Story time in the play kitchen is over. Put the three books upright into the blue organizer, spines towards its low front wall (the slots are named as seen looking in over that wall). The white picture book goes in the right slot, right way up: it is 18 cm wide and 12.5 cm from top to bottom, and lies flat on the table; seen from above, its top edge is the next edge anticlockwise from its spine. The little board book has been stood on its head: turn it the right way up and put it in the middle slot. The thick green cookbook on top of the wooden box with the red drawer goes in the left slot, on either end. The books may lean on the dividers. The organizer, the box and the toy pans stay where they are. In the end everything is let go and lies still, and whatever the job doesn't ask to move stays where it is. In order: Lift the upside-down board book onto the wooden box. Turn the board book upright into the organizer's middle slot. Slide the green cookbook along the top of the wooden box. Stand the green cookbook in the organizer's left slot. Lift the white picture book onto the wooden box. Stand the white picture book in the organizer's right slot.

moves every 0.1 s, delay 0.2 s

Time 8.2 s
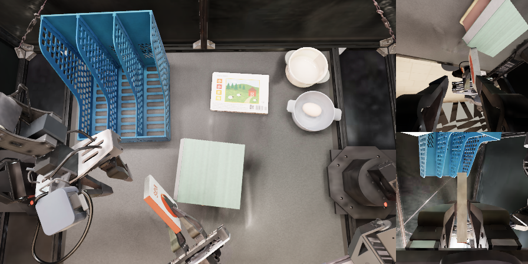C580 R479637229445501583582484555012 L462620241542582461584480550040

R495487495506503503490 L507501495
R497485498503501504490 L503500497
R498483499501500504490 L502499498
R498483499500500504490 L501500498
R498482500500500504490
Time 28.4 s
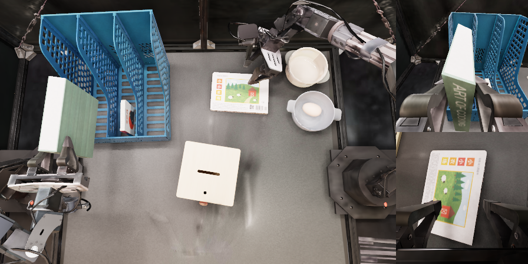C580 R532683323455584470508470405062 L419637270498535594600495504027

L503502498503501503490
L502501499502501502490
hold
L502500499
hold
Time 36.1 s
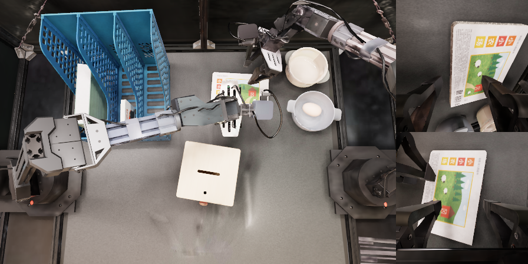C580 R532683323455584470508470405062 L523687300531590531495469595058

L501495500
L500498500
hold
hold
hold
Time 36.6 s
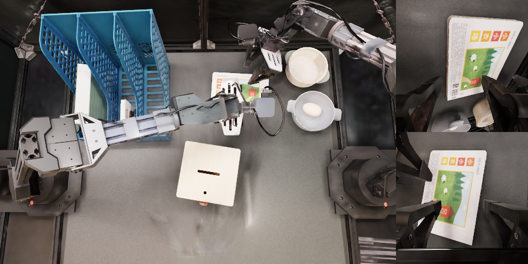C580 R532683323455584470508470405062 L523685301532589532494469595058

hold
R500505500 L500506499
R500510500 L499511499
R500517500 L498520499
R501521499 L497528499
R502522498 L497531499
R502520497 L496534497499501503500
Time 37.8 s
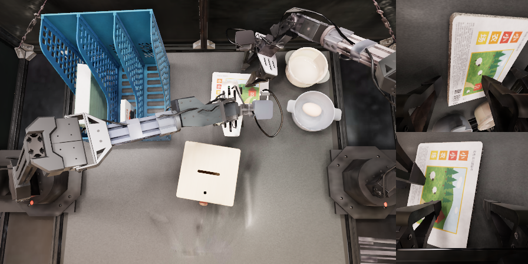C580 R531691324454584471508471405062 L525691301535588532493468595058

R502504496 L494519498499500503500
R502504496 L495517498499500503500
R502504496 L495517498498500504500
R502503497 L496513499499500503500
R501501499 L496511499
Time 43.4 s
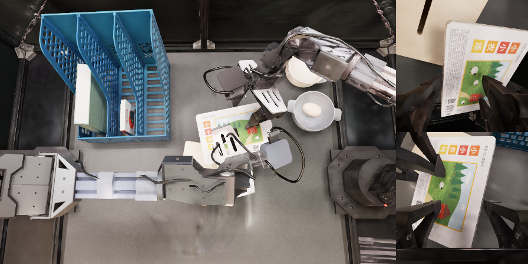C580 R519652280468585457541472413063 L515654261518591538461471587060

R484513462498490500500 L485503500504490499500
R488514470498492500500 L489502507504492499500
R492514477498494500500 L493502515503494499500
R495514481498496499500 L495503519503496499500
R496514482498496499500 L497503521503497498500
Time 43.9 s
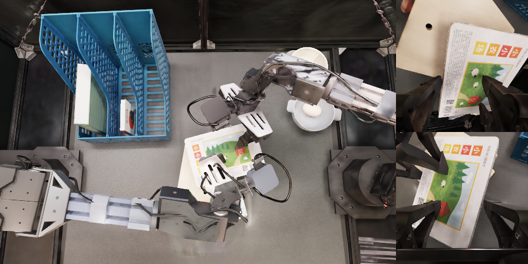C580 R514657271472585455549472417063 L510660252514590541453470583060

R496514483498496500500 L498503520503497498500
R497513482498496500500 L498502521503496498500
R497514483498496500500 L498501521503497498500
R497511483498496500500 L498501522503497499500
R497509483497496500500 L498503522503497500500
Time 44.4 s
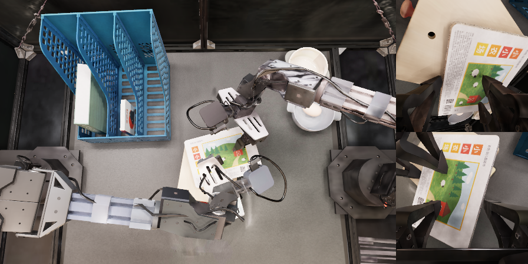C580 R514663271472585455549472417063 L510665252515590541453471583060

R498505482497496499500 L497502521503496500500
R498504484498497499500 L496502522503496501500
R498504483498496499500 L496501522503496501500
R498503483498496499500 L496502521503496501500
R499503484498497499500 L496502521503496501500
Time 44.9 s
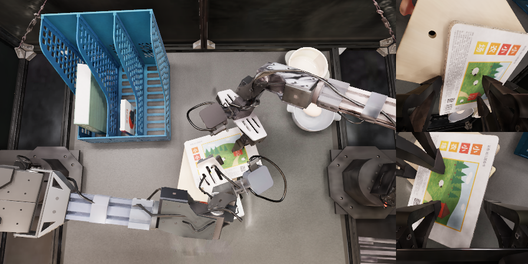C580 R513665271471584455549472417063 L510665252517590541452471583060

R498503483498496499500 L496501521503497502500
R498502483498496499500 L496502522503497502500
R499503483498496499500 L496502522503497502500
R499503483498496499500 L496502522503497502500
R498502483498496499500 L496502522503497502500
R497502485498496498500 L497501519503497502500
R496501488498496499500 L498501515503497502500
R494500493498496499500 L502499508503497502500
R492498499498497499500 L505498500503497502500
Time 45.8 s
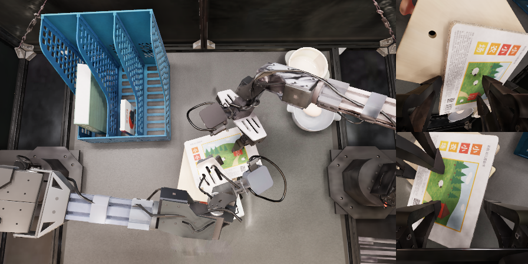C580 R513665271472584454549472418063 L510665252517590541452471583060

R491493504499497499500 L508494494502497501500
R490490508 L510491489
R491483509 L508485488
R494478509 L506479487
R497476506496505501493 L494475488500502500492
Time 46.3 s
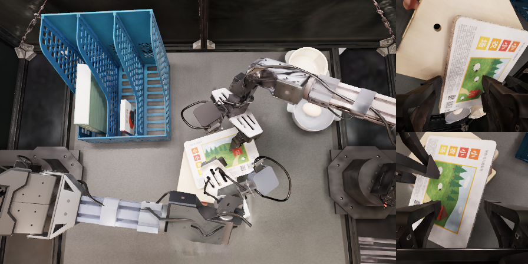C580 R511663272475584452552470420063 L512663250512589543449468580059

R499475504492509502493 L482475487500503502492
R498477504484515503490 L463471483498505502489
R498481504478520504493 L447470480497506503493
R495488508473522502500 L437473478496507503500
R491491512471521502500 L434476479496506502500
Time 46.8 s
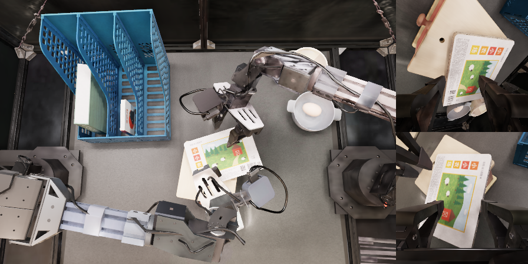C580 R510655272467574441542456421052 L502654245510591541453468582046

R489499515469519499500 L432480480495506501500
R490505518467517498500 L432481482495506501500
R494510519466515496500 L431484483494507500500
R498511520466513496500 L431485484494508499500
R505515519466512494500 L431488484493510497500
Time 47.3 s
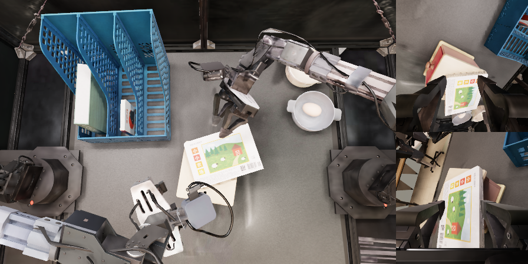C580 R507656277449543426520422441051 L472645236512594532461474588046

R511516518466511494500 L431492483493510497500
R517518516468510493500 L431495483492513496500
R521519515469510493500 L432497482492515496500
R518514511476507494500 L436500481491518496500
R514510508482505496500 L439503480491520496500
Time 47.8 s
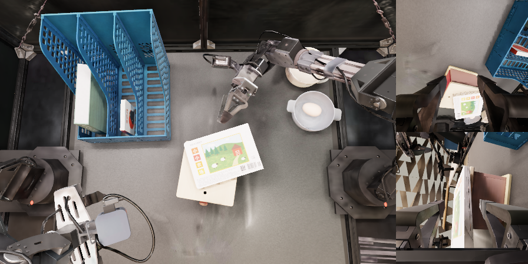C580 R511664284439510421503401485051 L442638229524596517475489596046

R508504504491503498500 L454504485494517497500
R504501502496501499500 L467506489497514499500
R502499501 L484506494500508501500
R502499501 L494506497501504502500
R501499501 L499506498502501502500
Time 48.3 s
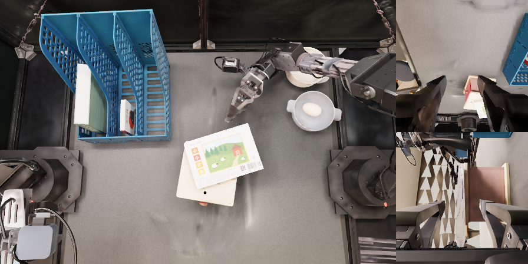C580 R515667285436502423498400500051 L422637223533594499497502600046

R501499502 L501506499503501502500
L501505499503501502500
L501505499503501502500
L501505499502501502500
L501504500
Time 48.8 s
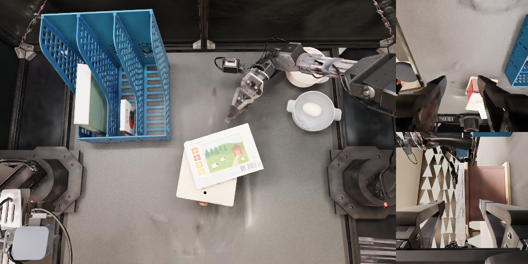C580 R515667285436501423498400500051 L422638223533595499498502600046

hold
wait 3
R501500495
R502500490
R505499483
R506498476
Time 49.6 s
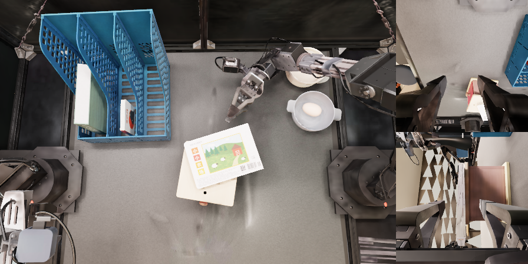C580 R515667285436501423498400501051 L422639222531595500499501600046

R506496472
R505496468501498501500
R505497473501498501495
R504497478501498501495
R502498486
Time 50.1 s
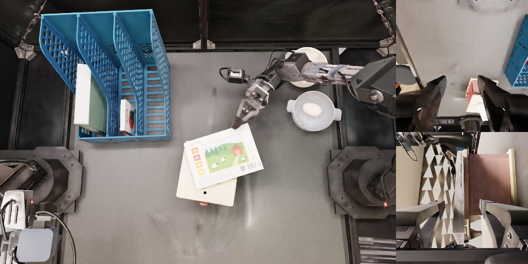C580 R518667276436500423498400501049 L422639222531595500499501600046

R501498490
R500498493
R500497494
R500497494501499501460
R500498494501499500460
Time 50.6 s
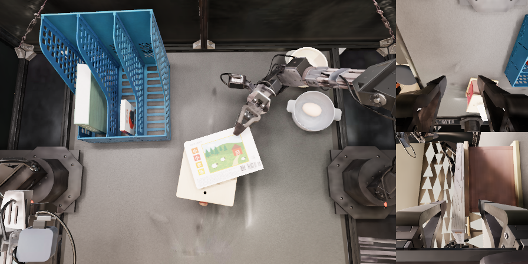C580 R519667274436500423498400501047 L422639222531595500499501600046

R500499495501499500468
R500500496501499500487
R500501497500499500486
R500501497500499500486
R500497498
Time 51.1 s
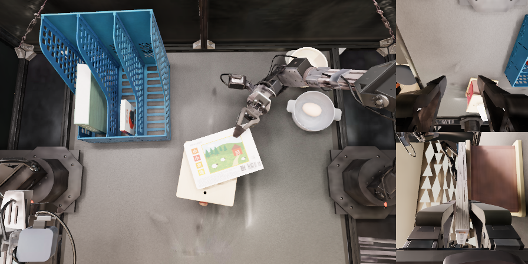C580 R519667273436500423499400500015 L422639222531595500499501600046

R500495498
R499485498503500500490
R498476499505501500490
R494464500512502501490
R491459499517502501490
R487455498523503502490
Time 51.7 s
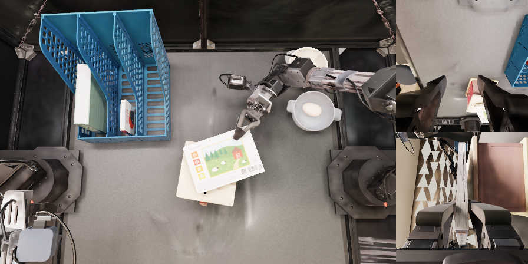C580 R518661271437507423498400493015 L422639222531595500499501600046

R484453497526504502490
R481451498529505503490
R480449500529507503490
R477447501529509504490
R475447502528511504490
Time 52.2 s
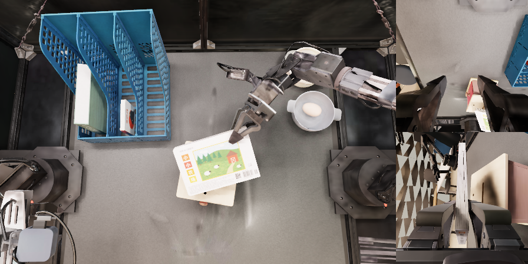C580 R512643267434535433498411455015 L422639222531595500499501600046

R473447503527514504490
R471447503526516505490
R469449504525519505490
R468451506524521504490
R468458507521523504490
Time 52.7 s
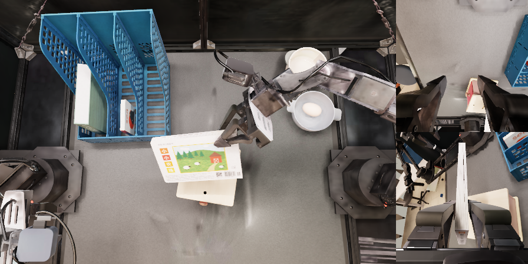C580 R502624264424555465488436424015 L422639222531595500499501600046

R468462509520523504490
R469472510518524504490
R470478510518524504490
R470489509517524502490
R471495509518523501490
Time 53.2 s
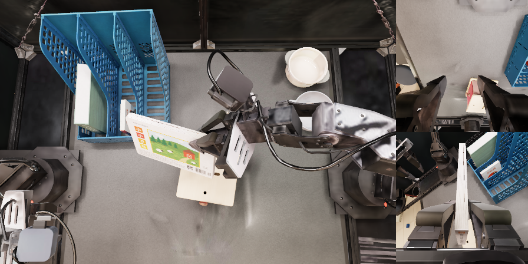C580 R491615264421560509459457420015 L422639222531595500499501600046

R473502507519523500490
R475507506519524499490
R478513505520524499490
R480516503520524499490
R482520501521524500490
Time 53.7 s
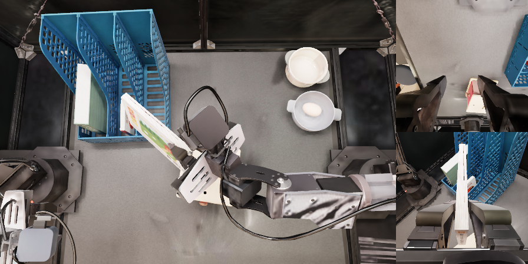C580 R482622264435557550429478433015 L422639222531595500499501600046

R484523499521524500490
R487521499520522501490
R489518498518519502490
R491509500514514503490
R493503502510510504490
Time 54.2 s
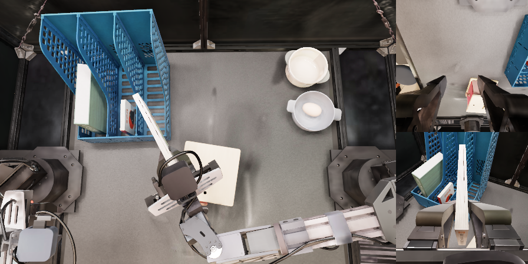C580 R477636260460542582410498457015 L422639222531595500499501600046

R494494504506506505490
R494491504503503505490
R494488506502501506490
R494488505502501506490
R495489504502501505490
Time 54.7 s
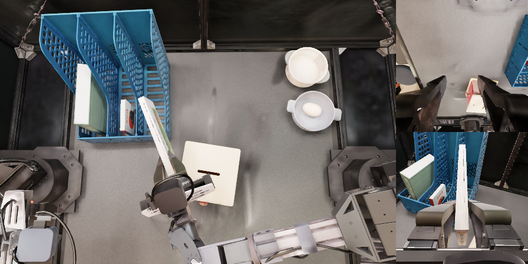C580 R477640260467536587407502464015 L422639222531595500499501600046

R495490505501501505490
R496492504501501504490
R497495504
R499497504
R500499504
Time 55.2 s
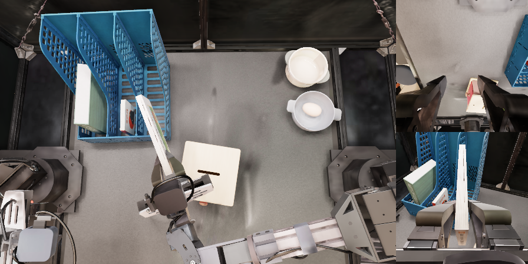C580 R475637260466533588407499464015 L422639222531595500499501600046

R500500503
R500500502
hold
hold
hold
hold
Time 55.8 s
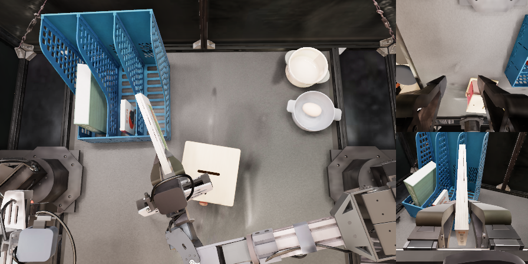C580 R475637261466533588406498465015 L422639222531595500499501600046

R498500505
R495502510500502499490
R490504521500505499490
R486506530500507499490
R484507537500509498490
R484507540500509498490
R486509540499509499490
R487510538498508499490
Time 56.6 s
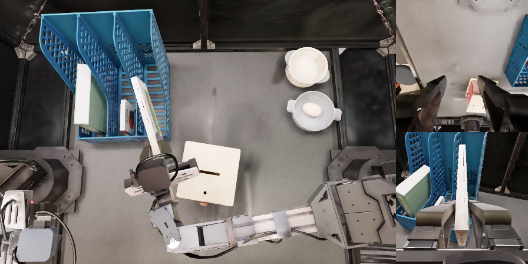C580 R469640273476533591403500474015 L422639222531595500499501600046

R490517532495507499490
R493522526493505499490
R496532519489503498490
R497537513486501498490
R497540510486501498490
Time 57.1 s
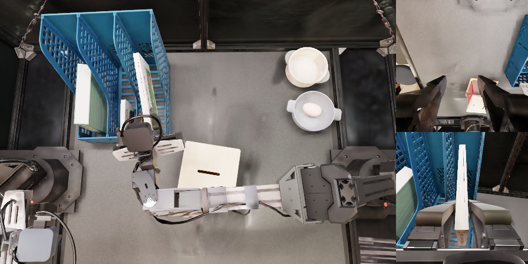C580 R465649288486540591401500485015 L422639222531595500499501600046

R497540509487501498490
R497536505491501499490
R498530502494500500490
R498521499497500500490
R499516497
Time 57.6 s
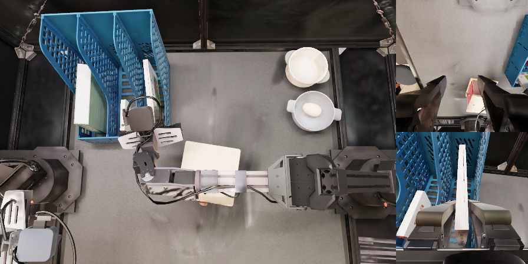C580 R464666293490554584401501487015 L422639222531595500499501600046

R500513497
R499509497
R500508496
R500507497
R500506496
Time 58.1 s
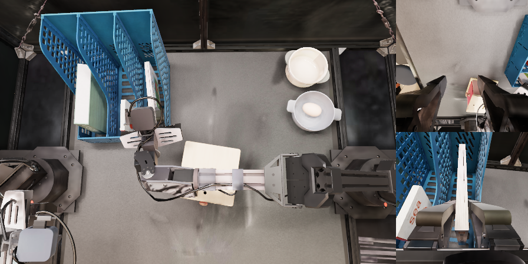C580 R463669293490554584401500488015 L422639222531595500499501600046

R500506496
R500506496
R500506496
R500506496
R501506497
R501505497
R500503499499500500520
R500501500500500500520
R500496499500500500516
R501491498
R502483493
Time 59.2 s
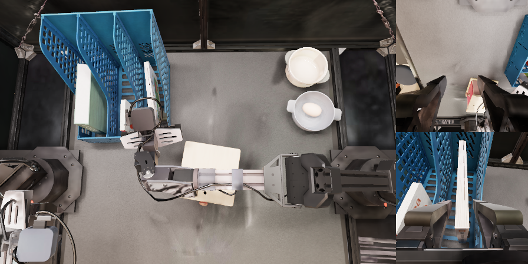C580 R463670293489555583401500487033 L422639222531595500499501600046

R502474489
R504462481
R506452475
R514448470501499503500
R521451467
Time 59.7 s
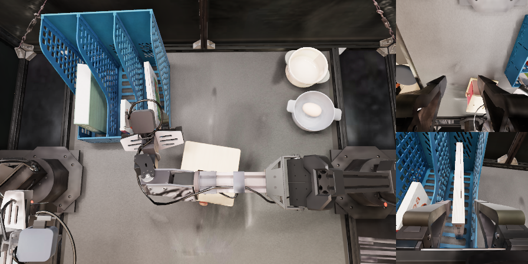C580 R465664289491555583401501488034 L422639222531595500499501600046

R524455468
R525460470
R521468478
R516476484
R510484491
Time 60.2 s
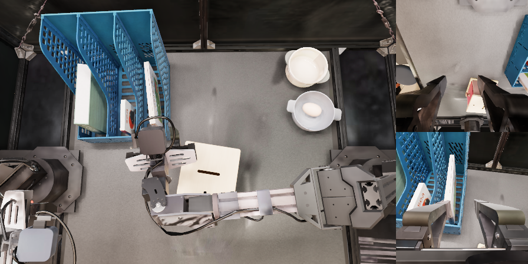C580 R474650276490555583401501487034 L422639222531595500499501600046

R505488496
R503489498
R502490498
R502490498
R502491498
R501492498
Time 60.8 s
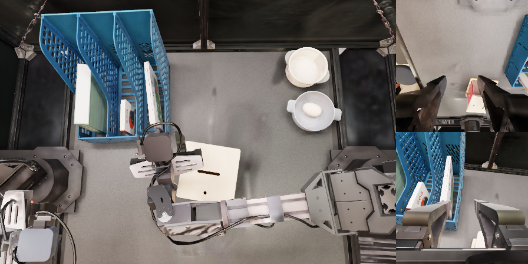C580 R476647275490555583401501487034 L422639222531595500499501600046

R501496498
R500497499
hold
hold
hold
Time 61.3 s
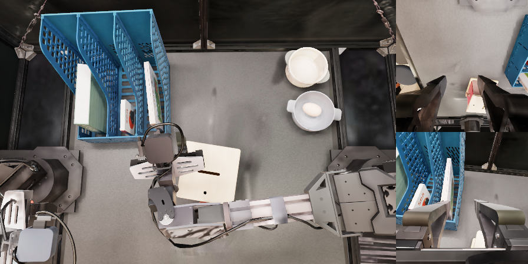C580 R477646274489554583401500487034 L422639222531595500499501600046

hold
hold
hold
hold
hold
